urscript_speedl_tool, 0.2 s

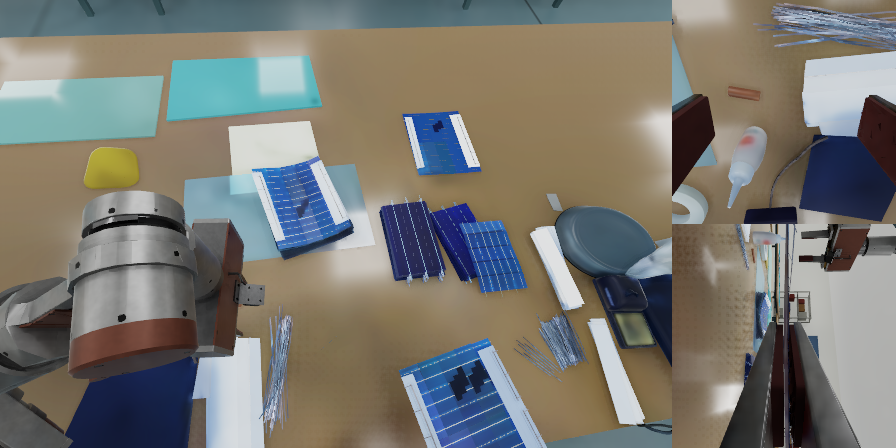R 284 570 -159, -74 0 67, 0 -100 1, 2. L -128 508 104, 1 100 1, 4 1 -100, 71. Camera 676, 5 89 44, 100 -5 0

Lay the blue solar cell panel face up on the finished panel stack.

speedl(in_tool([0.000, 0.047, 0.004, 0.00, 0.00, 0.00]), a=5) # right
rq_move(255) # right
speedl(in_tool([0.000, 0.000, 0.000, 0.00, 0.00, 0.00]), a=5) # left
rq_move(43) # left
